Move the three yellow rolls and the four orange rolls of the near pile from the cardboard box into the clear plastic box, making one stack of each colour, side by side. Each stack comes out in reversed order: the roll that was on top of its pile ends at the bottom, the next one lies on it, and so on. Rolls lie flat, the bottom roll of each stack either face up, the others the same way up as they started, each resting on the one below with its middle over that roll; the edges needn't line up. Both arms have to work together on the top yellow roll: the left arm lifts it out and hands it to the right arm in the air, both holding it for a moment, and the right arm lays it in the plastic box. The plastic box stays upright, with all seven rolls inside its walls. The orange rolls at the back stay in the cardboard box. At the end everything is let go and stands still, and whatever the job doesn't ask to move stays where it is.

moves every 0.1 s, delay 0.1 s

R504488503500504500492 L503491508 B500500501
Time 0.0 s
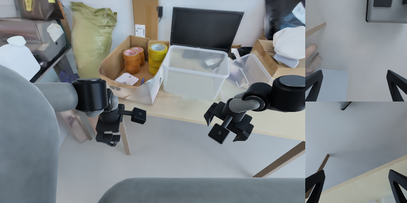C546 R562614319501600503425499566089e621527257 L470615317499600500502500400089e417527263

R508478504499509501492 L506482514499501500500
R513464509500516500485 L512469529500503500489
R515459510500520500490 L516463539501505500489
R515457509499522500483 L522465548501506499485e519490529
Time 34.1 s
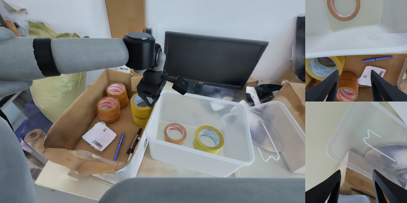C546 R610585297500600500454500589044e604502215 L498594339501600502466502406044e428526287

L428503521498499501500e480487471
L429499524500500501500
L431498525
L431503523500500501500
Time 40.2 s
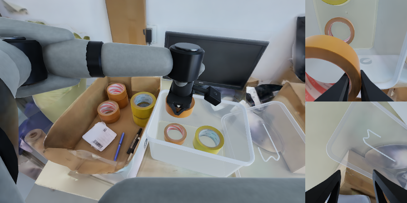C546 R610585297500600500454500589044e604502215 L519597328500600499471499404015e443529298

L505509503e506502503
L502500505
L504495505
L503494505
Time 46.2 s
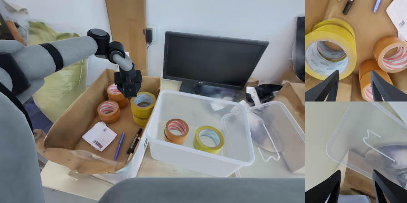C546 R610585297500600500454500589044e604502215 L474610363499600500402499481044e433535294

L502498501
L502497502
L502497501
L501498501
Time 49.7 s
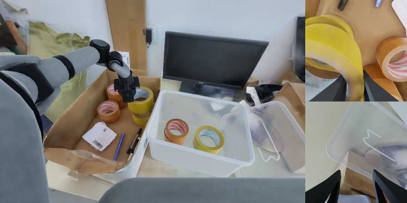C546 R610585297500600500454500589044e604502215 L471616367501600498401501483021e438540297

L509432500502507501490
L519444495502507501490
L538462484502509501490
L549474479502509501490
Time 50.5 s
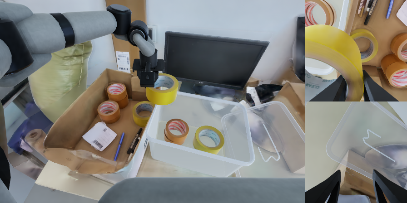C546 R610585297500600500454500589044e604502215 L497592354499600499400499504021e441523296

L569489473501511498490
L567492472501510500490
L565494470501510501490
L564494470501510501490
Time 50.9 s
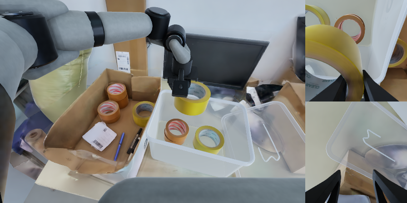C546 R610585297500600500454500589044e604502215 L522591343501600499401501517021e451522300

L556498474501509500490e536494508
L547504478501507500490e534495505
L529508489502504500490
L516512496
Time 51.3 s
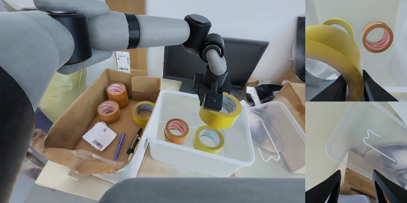C546 R610585297500600500454500589044e604502215 L542593333500600499404501527021e463522303

L506507500
L501503501
L502498501
L502496502
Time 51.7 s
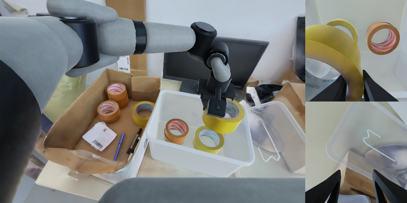C546 R610585297500600500454500589044e604502215 L544596332500600500404500528021e465523304

L502496502
L502496502
L502496502
L502497501
hold
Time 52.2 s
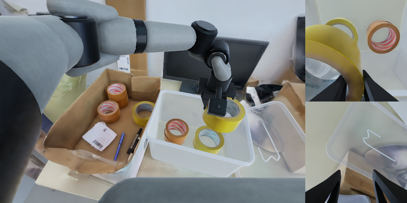C546 R610585297500600500454500589044e604502215 L545595332500600500404500528021e465523304

hold
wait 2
L500514500
L500529500
L499551497
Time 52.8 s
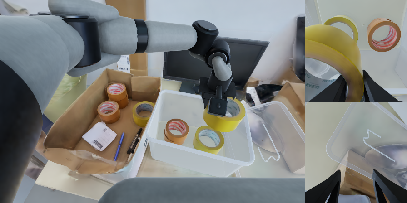C546 R610585297500600500454500589044e604502215 L546597333501600502404500528020e466525304

L498564495
L499560495
L501550494
L504533496
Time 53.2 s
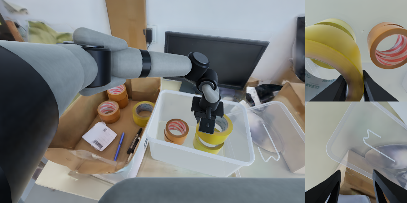C546 R610585297500600500454500589044e604502215 L544617333499600501404499528020e468535305

L504525494
L502516495
L502511496
L501508497
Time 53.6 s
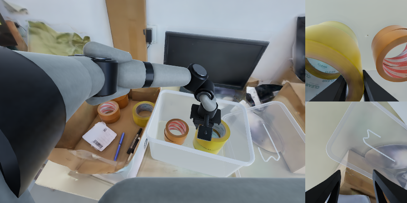C546 R610585297500600500454500589044e604502215 L545626333500600501404500528020e470541305

L501508496
L501506495
L500505495
L500503496499501500525
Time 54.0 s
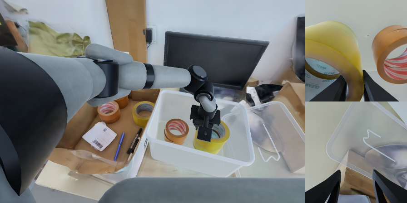C546 R610585297500600500454500589044e604502215 L545628333500600501404500528020e470541305

L500503497499501500525
L500503497499501500522
L499503497499501501505
L498503498
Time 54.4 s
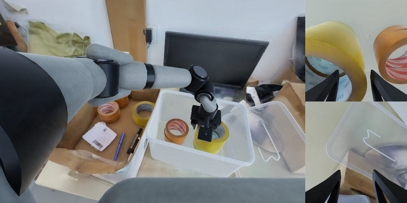C546 R610585297500600500454500589044e604502215 L545628333501600501404501528043e470542305

L498502498
L499502498
L499501499
hold
L500487499
L500473499
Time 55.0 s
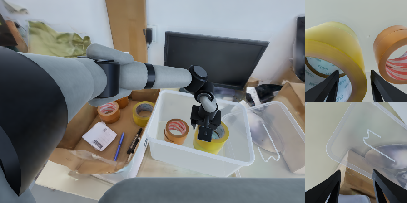C546 R610585297500600500454500589044e604502215 L545628332501600500404501529044e470540305

L495450502501497500500
L489436509502493500500
L471435515503487501500
L457442517502482502500
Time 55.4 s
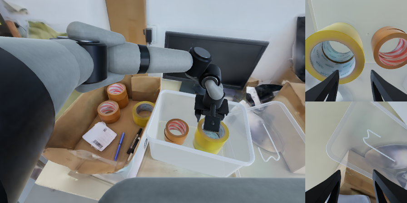C546 R610585297500600500454500589044e604502215 L545609331502600498403502525044e464531304

L438460521501477502500
L429473524502475502500
L423487523501473501500
L424495520501472501500
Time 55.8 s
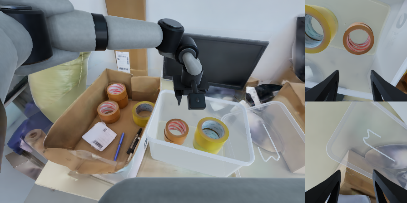C546 R610585297500600500454500589044e604502215 L522594338501600500400501495044e448518297

L424499519501471500500
L425498518501470500500
L426496520501470500500
L426497518501471500500e472497473
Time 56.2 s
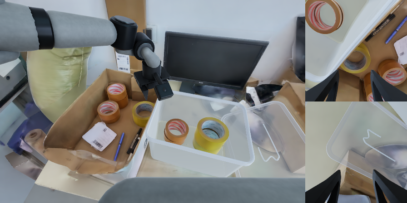C546 R610585297500600500454500589044e604502215 L493594345500600500410500457044e433513286

L425498519501471500500e476500476
L424501518500471500500
L426507517500473500500
L429512516500474500500
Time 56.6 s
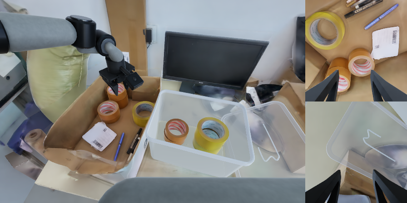C546 R610585297500600500454500589044e604502215 L465594353499600500432500427044e425513278

L443531513500477500500
L456547509500480500500
L476555503500486500500
L491554501500490500500
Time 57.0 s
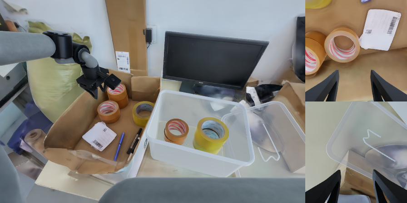C546 R610585297500600500454500589044e604502215 L442606358499600501457500410044e422518277

L501540500500496499500
L502529500
L499514501
L499504502
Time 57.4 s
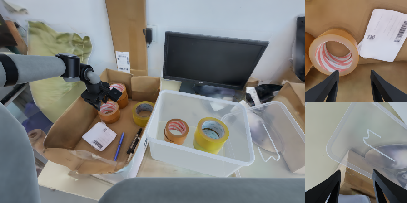C546 R610585297500600500454500589044e604502215 L442621358500600500462500407044e423526281

L501499502
hold
hold
L499499502
hold
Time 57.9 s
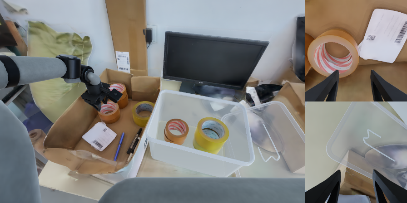C546 R610585297500600500454500589044e604502215 L442622358500600500462500407044e423526281

hold
hold
L496513501
L492526503
L493540499
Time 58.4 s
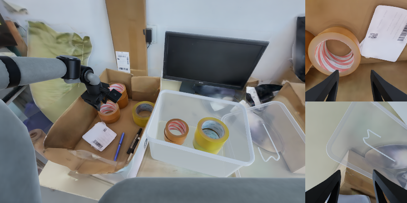C546 R610585297500600500454500589044e604502215 L440624359499600502463501407044e423528282

L498544498
L503536498
L504526499
L504512500500500499487
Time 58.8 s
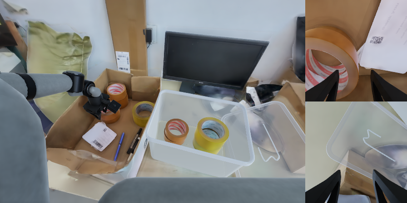C546 R610585297500600500454500589044e604502215 L438638359499600500463500407044e425536285

L503504501500500500487
L502500501500500500492
hold
hold
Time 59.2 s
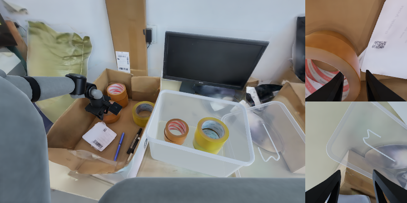C546 R610585297500600500454500589044e604502215 L439641359499600500462500407030e426538286

hold
L500500500500500500470
L500500500500500500470
L500500500500500500483
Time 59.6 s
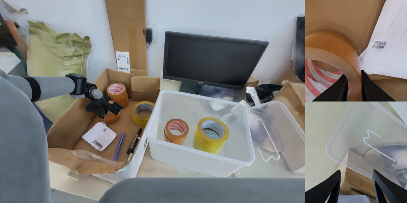C546 R610585297500600500454500589044e604502215 L439641359499600501462500407016e426538286

L500500500500500500485
L500500500500500500485
L500500500500500500485
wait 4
L500489500
L500478500
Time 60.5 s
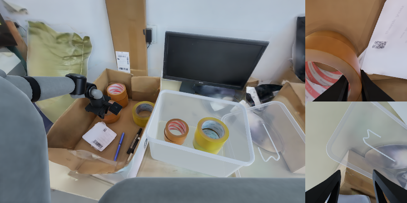C546 R610585297500600500454500589044e604502215 L439641359499600501462500407016e426537286

L499456500
L494440502
L494428502
L499425500
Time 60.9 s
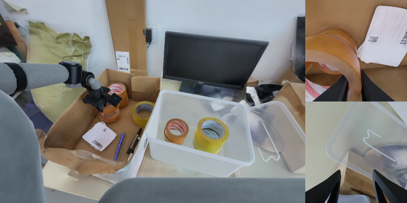C546 R610585297500600500454500589044e604502215 L441624359500600500462500408016e423528282

L513430495500498501490
L525438489
L544455481500499500490
L555467478500499500490
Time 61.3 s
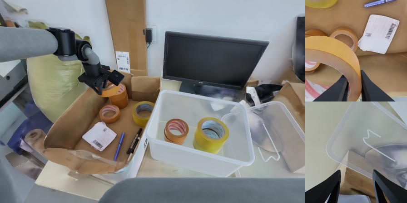C546 R610585297500600500454500589044e604502215 L449598357500600501464501407016e422515276

L561484474499498500490
L563493475
L569498474500500500490
L570498475501500500490e516504521
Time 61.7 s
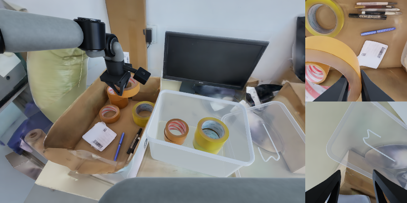C546 R610585297500600500454500589044e604502215 L472592347499600500468500405016e426510277

L569498476501499500490e520507525
L570500476
L569502475500500499490
L570501474500500499490
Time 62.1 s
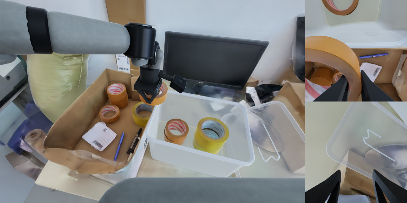C546 R610585297500600500454500589044e604502215 L498592337498600500471500404016e435512286

L558509478
L547518482
L526523488499500500490
L510523495
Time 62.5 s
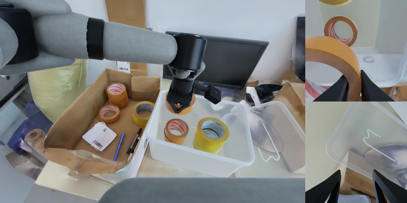C546 R610585297500600500454500589044e604502215 L520596329500600501470501404016e447518296

L502515498
L498508500
hold
hold
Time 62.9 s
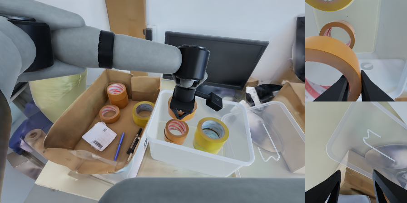C546 R610585297500600500454500589044e604502215 L521601328499600499471499404016e449522299

hold
hold
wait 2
L500513501
L500526501
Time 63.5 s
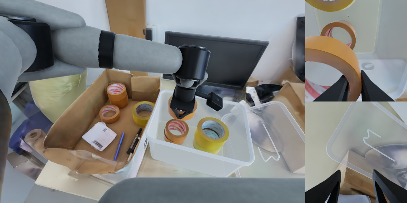C546 R610585297500600500454500589044e604502215 L521601328499600500471500404016e449522299

L500545497
L500555494
L502550495
L503543495
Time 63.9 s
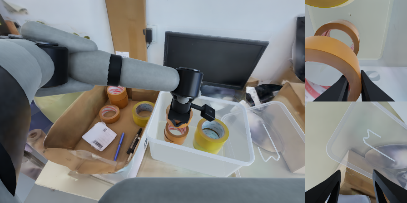C546 R610585297500600500454500589044e604502215 L520615330498600502472502404016e451531301

L505530497
L504521497
L504512497
L502509497
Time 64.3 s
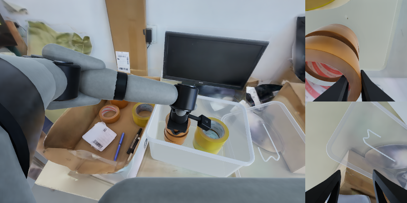C546 R610585297500600500454500589044e604502215 L520629330499600501472501404016e452540301

L502507497
L502506497
L502504497
L502503497
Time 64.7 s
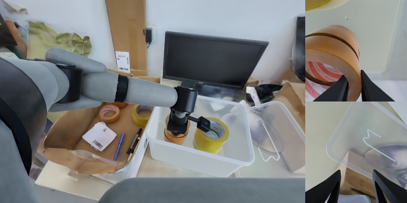C546 R610585297500600500454500589044e604502215 L520631330499600501472501404016e453541301

L502502497499501499530
L502501498499501499530
L502501497499500499525
L501501498499500499507
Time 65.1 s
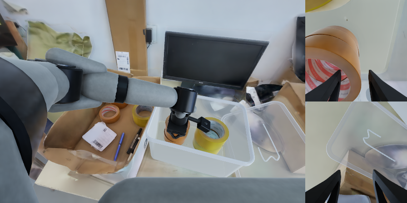C546 R610585297500600500454500589044e604502215 L521631329499600501472501404041e453541301

L500501497
hold
hold
L501487499
L501474499
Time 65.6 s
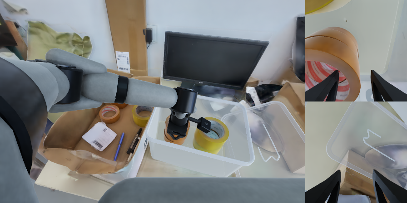C546 R610585297500600500454500589044e604502215 L521631329500600501472500404044e452540301

L497452502
L492438506
L480434511502500501500
L470437513
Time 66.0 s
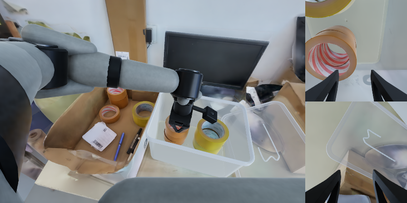C546 R610585297500600500454500589044e604502215 L521613328501600500470500405044e449530299

L451451519
L441462523500500501500
L431479525
L428489526500500502500
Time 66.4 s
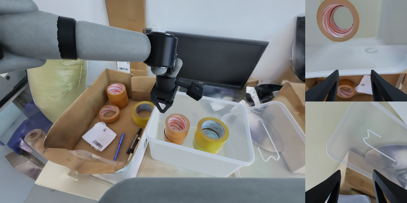C546 R610585297500600500454500589044e604502215 L504595335502600500467501405044e437514289

L427496526
L427499524500500502500
L427500523
L428501523499500501500
